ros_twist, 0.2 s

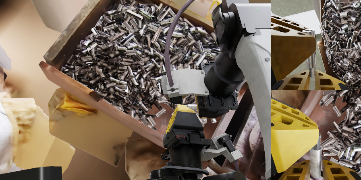R 332 -107 134, -19 12 -97, 93 33 -14, 14. L 308 -68 137, 95 27 -15, -20 17 -96, 5. Camera 108 -28 702, 36 10 -93, 27 -96 0

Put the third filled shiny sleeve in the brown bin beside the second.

right_twist: {linear: {x: 0.000, y: 0.000, z: 0.000}, angular: {x: 0.00, y: 0.00, z: 0.00}}
right_gripper: {position: 0.000}
left_twist: {linear: {x: 0.001, y: -0.003, z: 0.000}, angular: {x: 0.00, y: 0.00, z: 0.00}}
left_gripper: {position: 0.000}
